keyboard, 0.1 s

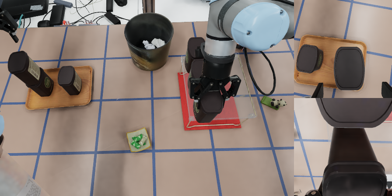R 177 553 227, 2 87 -49, 100 0 4, 71. L -524 508 456, 6 97 -26, -98 0 -21, 87. Camera 804, -3 91 42, 100 4 0

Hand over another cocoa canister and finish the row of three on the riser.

R> f1 w2 x40 L> f7 s2
